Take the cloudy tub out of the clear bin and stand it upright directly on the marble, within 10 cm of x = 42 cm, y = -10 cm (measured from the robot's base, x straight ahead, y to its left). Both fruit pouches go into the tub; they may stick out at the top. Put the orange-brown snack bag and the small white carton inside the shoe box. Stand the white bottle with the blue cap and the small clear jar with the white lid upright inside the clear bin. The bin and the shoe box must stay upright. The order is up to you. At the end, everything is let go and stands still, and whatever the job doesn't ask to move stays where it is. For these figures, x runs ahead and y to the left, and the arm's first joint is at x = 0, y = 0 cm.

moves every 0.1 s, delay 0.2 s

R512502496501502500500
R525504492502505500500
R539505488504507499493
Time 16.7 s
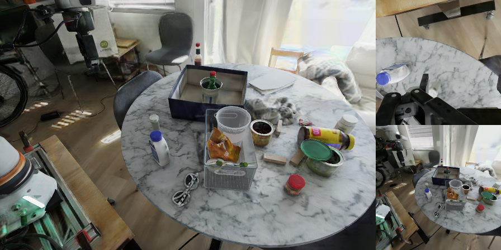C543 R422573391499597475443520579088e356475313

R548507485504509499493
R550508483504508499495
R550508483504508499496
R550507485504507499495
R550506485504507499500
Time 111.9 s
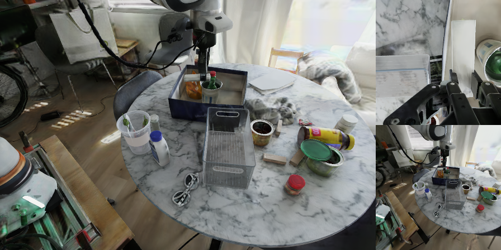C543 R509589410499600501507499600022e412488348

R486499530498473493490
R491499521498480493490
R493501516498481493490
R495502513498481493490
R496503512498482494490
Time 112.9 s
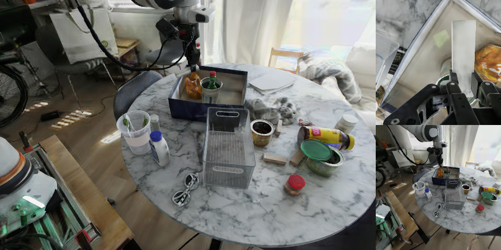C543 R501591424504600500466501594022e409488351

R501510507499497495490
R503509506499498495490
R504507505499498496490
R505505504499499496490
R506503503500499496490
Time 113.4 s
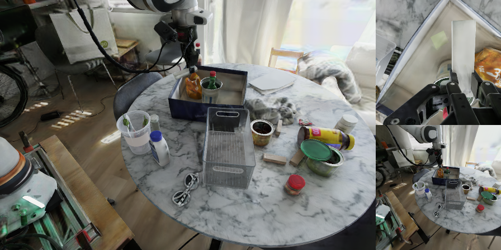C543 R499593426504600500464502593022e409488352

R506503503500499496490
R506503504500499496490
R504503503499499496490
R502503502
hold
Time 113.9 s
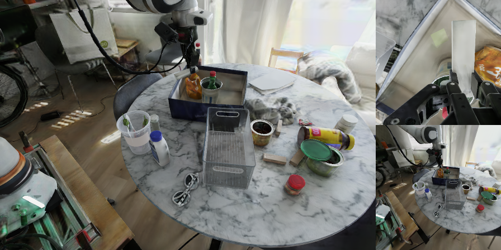C543 R501593426507600500463503593022e410489352

hold
hold
hold
hold
hold
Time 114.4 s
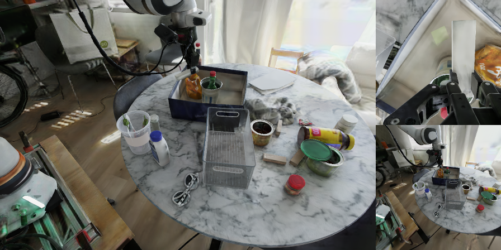C543 R501594427508600499463504593022e410489352

hold
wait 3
R500513499
R501527500
R501541500
R503550501
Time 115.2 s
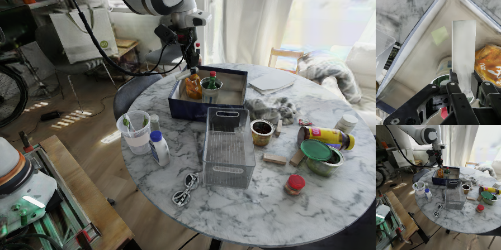C543 R501597426509600499463504593022e411490353

R503551502
R504551502
R504550503
R504539503
R503539502
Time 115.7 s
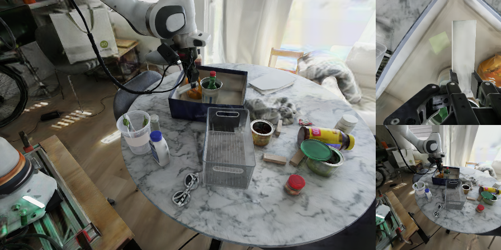C543 R501614426508600499463504593022e415494356

R503537502
R504536502
R504533502
R504528502
R504523502
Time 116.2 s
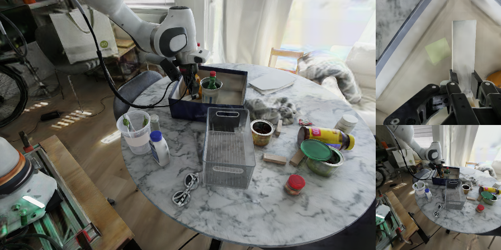C543 R501627427508600499463504593022e419500359

R505518502
R505515503
R505513503
R505512503
R505512503
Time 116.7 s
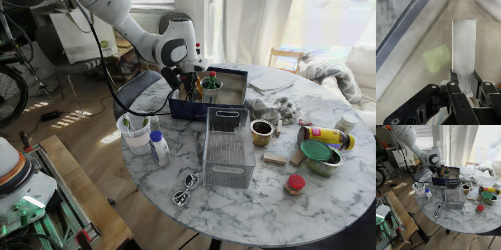C543 R500634426508600499463504593022e422503361

R506512503
R506510503
R506507503500501500518
R507504503500501500518
R507503503500501500518
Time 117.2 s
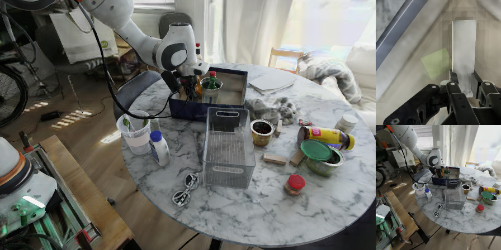C543 R500637426508600499463504593022e422505362

R507502503500501500510
R506503503
R505503503
R503503502
R501502501
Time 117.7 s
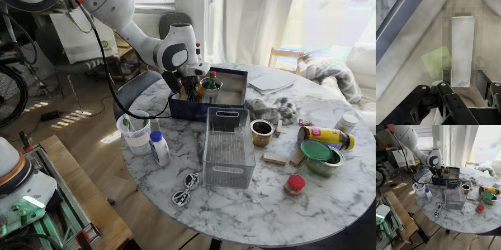C543 R502638427509600500464503593040e423505362

hold
hold
R498498499
R498498499
R498499499
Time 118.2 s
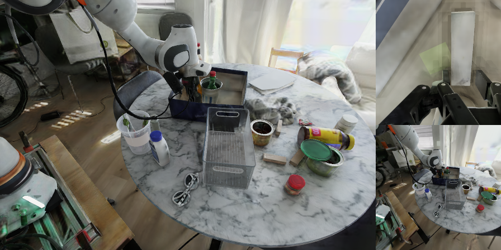C543 R502638427509600499464504593040e424506363

R498499499
R498499499
R498499499
hold
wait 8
R499485499
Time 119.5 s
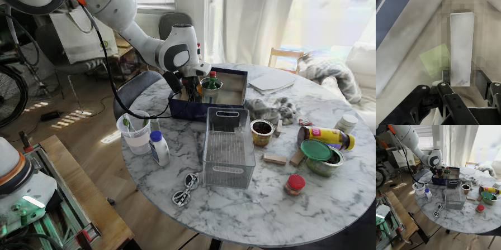C543 R502638427508600499464504593040e423505362

R499472499
R499451499
R498436499
R494427497
R490424494
R479442485500494503507
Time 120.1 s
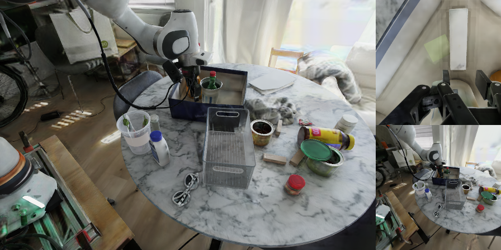C543 R503619427509600499466504594040e417498358

R470460477499490505507
R466476472498488506505
R463489468498487507507
R462496466498487507507
R461499465498487507505
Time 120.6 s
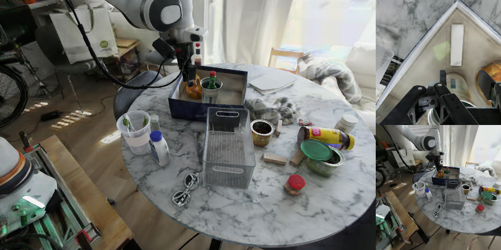C543 R492604419502600496457504590052e408488351

R472500474499490505500
R472499475499490505507
R470498474499489505507
R466498470499488506507
R474498477500490504500
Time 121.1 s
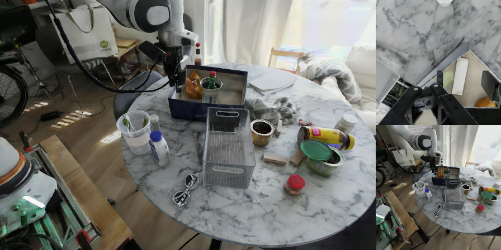C543 R481604410496600493448504585060e402483346

R475500477500490504506
R476502478499490504506
R477504478499490504505
R480504481500491503500
R485503485500493502500
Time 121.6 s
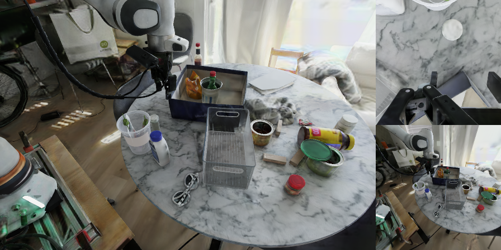C543 R471606401490599490439502579068e397480342

R489503489501494502500
R493504492501495501500
R495504494501495500500
R497505496501496500500
R499505497501496500500
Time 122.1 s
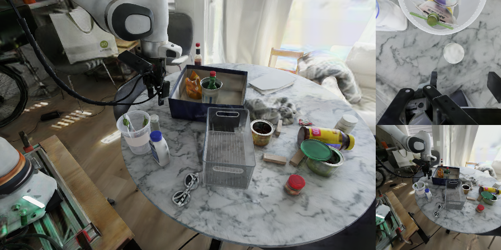C543 R465608396486598488435501576068e394478340

R500505498502496499500
R500505498502496499500
R502503500502497499500
R505501502502497498500
R507500503503498498500
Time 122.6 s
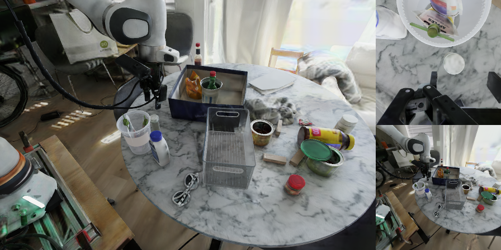C543 R462610393485598486433500575068e394478340

R507500504503498498500
R507500504503498498500
R507500504503497497500
R506500503502498498500
R504500502
R502500501
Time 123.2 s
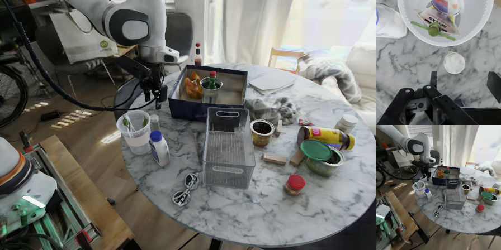C543 R463610394486598488432500574068e394478340

hold
hold
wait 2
R499513498
R498526497
R497537496
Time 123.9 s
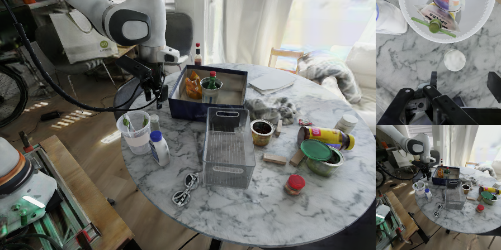C543 R463610394487598489432499573068e395478340

R497544496
R499544496
R500541496
R502529497498500500460
R503517497498500499460
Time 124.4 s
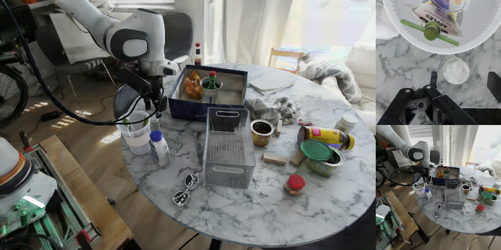C543 R461623393486599490432498573068e398480342

R505508498498500499460
R505504498498500499460
R505503498498500499460
R505503498498500499463
R504503498498501499463
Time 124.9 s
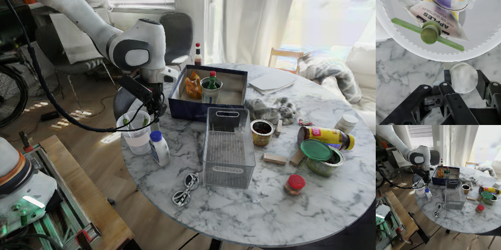C543 R461626393486598489431498573037e401482344

R504503499499501499463
R503503500
R502503500
R502503501
R501503501
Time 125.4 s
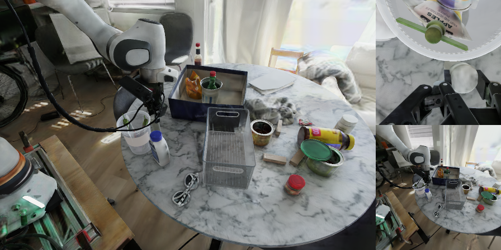C543 R462626392487598488432500573037e401482344

R502490503
R503477504
R503456505
R502436504
R510428493500502501490
R518427483500504501490
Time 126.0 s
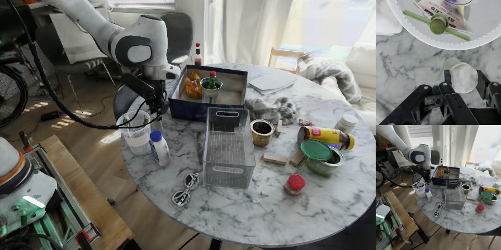C543 R465618393488599488432501574037e399481342

R524442475501505502490
R527458471501506503490
R528470472502505503490
R528476474502505504490
R528478476502505504490
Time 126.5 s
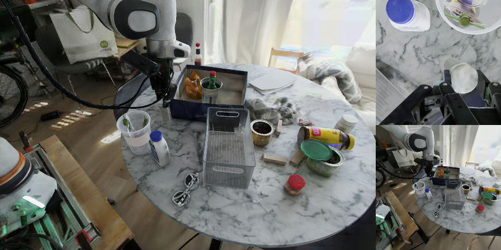C543 R478602383489599488439503579037e395478337

R529478478502504504490
R530479479502504504490
R531479479502504504490
R531479480503504504490
R532481480503504503490
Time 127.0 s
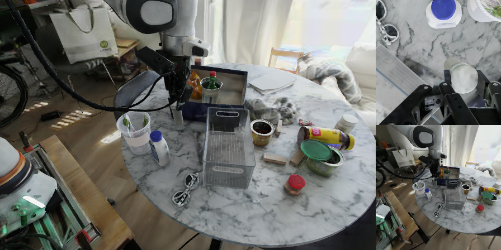C543 R490596373488599488446503584037e398479336

R533482480503504503490
R532484480503505504490
R533486480503505504490
R534488481504505504490
R535490482504504504490
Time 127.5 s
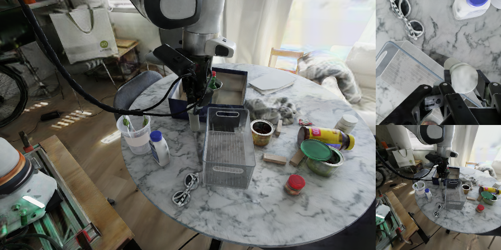C543 R504592361488599489454504589037e405482335

R533491484504504504490
R530491487505504504490
R525492491505503504490
R520492495505502504490
R515491499505501503490
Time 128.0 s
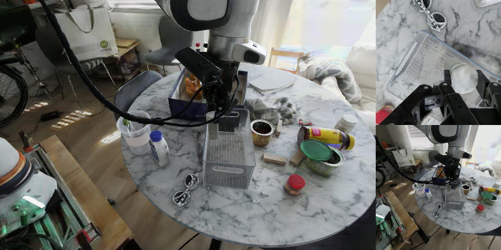C543 R518592350486598489462505593037e414486335

R511491502506500503490
R508491504506500503490
R506490504506499503490
R505491504505499503490
R504491504505499503490
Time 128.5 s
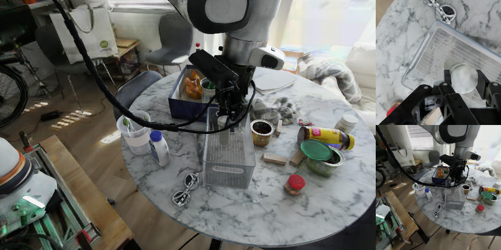C543 R523592347486598489465505594037e419489335

R503491504506499503490
R503491505506499503490
R501491506506499503490
R498491508506498503490
R496491509506498503490
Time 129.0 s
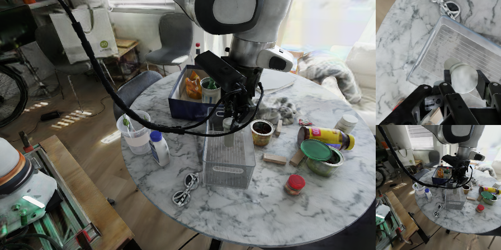C543 R526592345486598489467505594037e421491335

R495491510506498503490
R495490510506498503490
R495490510506498503490
R496491508504498503490
R497494505503499502490
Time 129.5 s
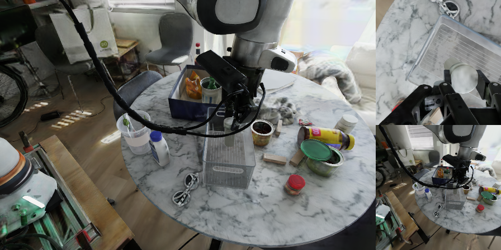C543 R526590346484598492466502594037e421491335

R498497503
R499500502
hold
hold
hold
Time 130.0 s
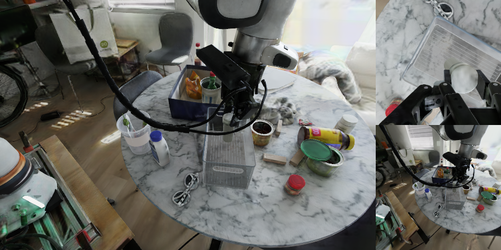C543 R525589347483598494465499594037e421491334

hold
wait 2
R500515500
R501530500
R502543500
R504552501
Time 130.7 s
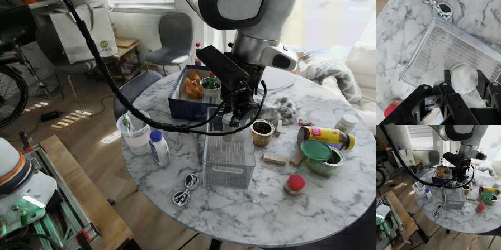C543 R525593347482598494465499594037e423493335

R504554501
R503539501
R503537501
R503534501
R502533501
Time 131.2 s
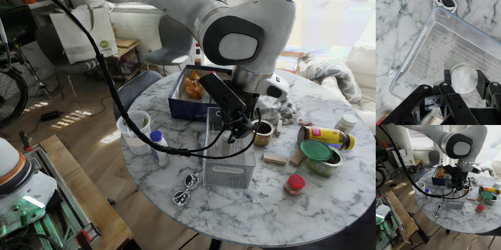C543 R526610347481598494465499594037e428497336

R501532501
R501528501
R501523502
R501518501
R501513501
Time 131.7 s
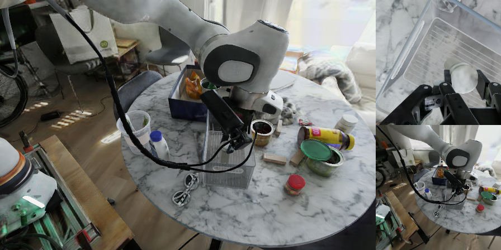C543 R526620347481598494465499594037e431501336

R501511501
R501510501
R501511501
R501512501
R500511501
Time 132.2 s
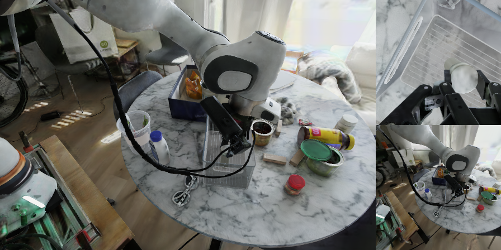C543 R526624347481598494465499594037e433503337

R500508501500500497526
R500506501500500498526
R500506501500500498526
R500505501500500498518
R501504501500500497509
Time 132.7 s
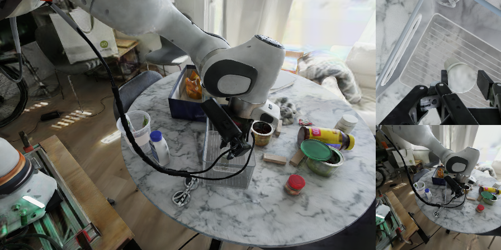C543 R526626347481598494465499594053e433503337

R500502500
hold
R498499500
R498497500
R498496500
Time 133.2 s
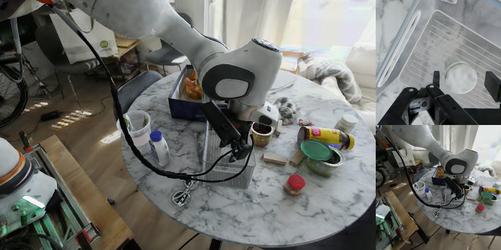C543 R527628347483598494465500594062e433503337

R498496500
R498497500
R499498500
hold
hold
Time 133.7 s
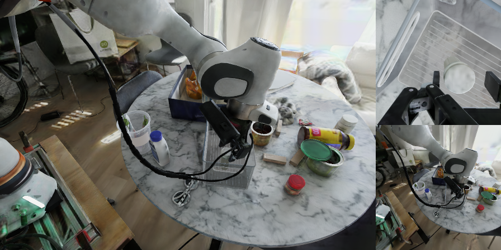C543 R526627348484598494465500594062e432502337

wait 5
R501488499
R500475499
R495455500
R488439501
R473441503500506500500
R459450504500513498500
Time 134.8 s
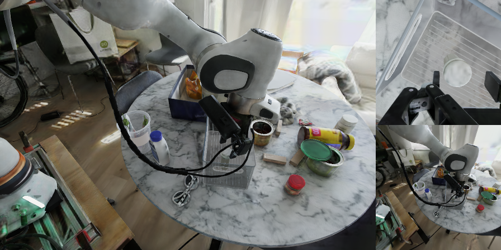C543 R527618348485599494465500594062e428498336

R447468505500517498500
R441482505500517498500
R443490506500517496500
R444493506500516496500
R445493506501517495500
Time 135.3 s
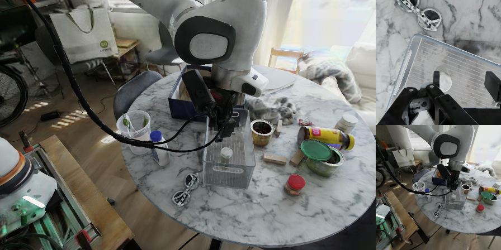C543 R512605350487599496483501599062e414487334

R447492506501516495500
R447491505501516494506
R447490506500516494506
R448490505500516494500
R451490505500515495500
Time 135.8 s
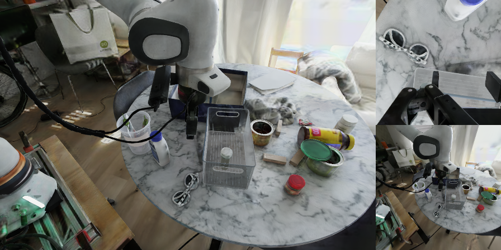C543 R492604354492600499507501600069e397478331

R456490504500513495500
R463490503499511495500
R470491502499509495500
R477492501499507496500
R483493501499505496500
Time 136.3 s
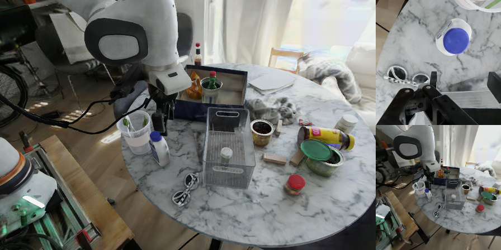C543 R477602356495600501524500597069e383474326

R487494501498504497500
R490494501498503497500
R492495502498503497500
R493495501499503497500
R493495501499503497500
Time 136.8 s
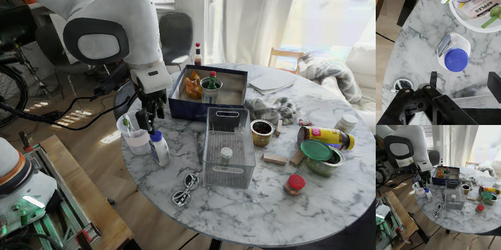C543 R471601356497600501530500595069e376473324

R494494501499502497500
R497494501498501497500
R499495501
R502495501
R503496500
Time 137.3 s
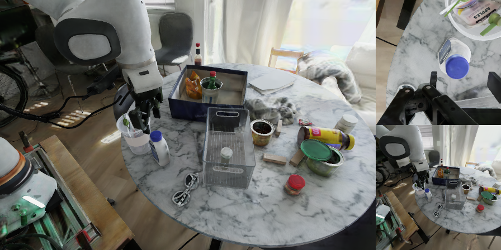C543 R468601357498600501534499594069e373473323

R504496500
R504496500
R503497500
R503497499
R503498498
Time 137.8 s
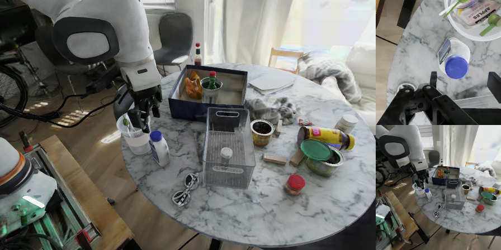C543 R469600357500600500533500594069e372473323

R502499498
R502500499
hold
hold
hold
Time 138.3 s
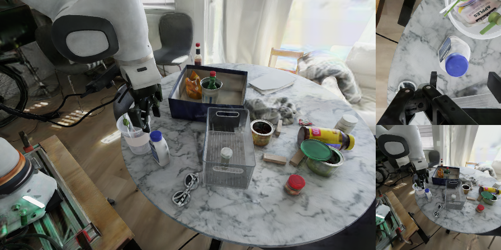C543 R469600357500600500533500594069e373473323

R502510500
R504521500
R504531500
R503538500
R501539500
R500537500
R500527500500500501460
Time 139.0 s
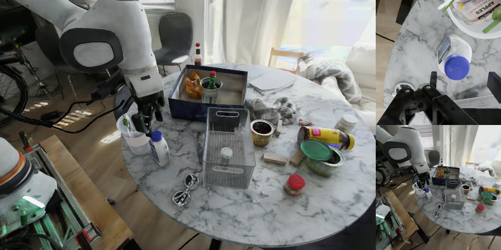C543 R470607357501600500533500594069e377473325

R499517500501500501460
R499509500501500501460
R499504500501500501460
R499503500501500501460
R499503500501500501461
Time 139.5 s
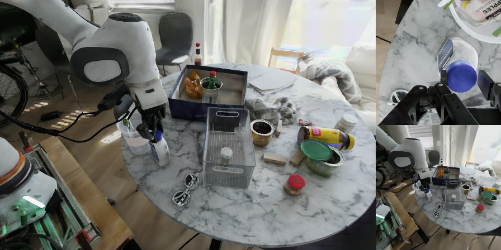C543 R470613357500600499533501594040e383474328

R499503500501500501461
R499502500501500501461
R499502500
R499502500
R499502500
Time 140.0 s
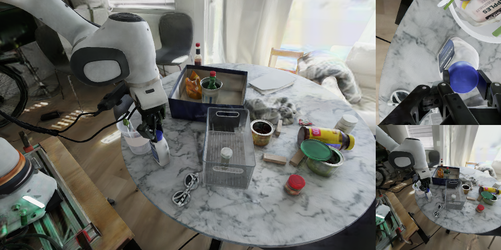C543 R470613357500600500533500594040e383474328

R499502501
R501489500
R503475498
R508453499
R513432500
